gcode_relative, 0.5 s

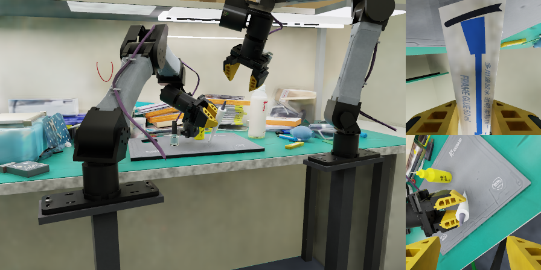R 196 -110 210, 51 -2 -86, -74 -53 -42, 58. L 271 -68 91, -63 -64 -45, 60 -76 25, 24. Camera -582 382 238, 89 -42 -19, -43 -90 -1

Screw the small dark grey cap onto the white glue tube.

T1 G91 G1 X-21.0 Y-25.6 Z3.8 A-0.8 B-0.1 C2.1 S59.1
T2 G91 G1 X-3.4 Y-0.8 Z-5.3 A13.3 B-9.0 C-1.9 S13.6
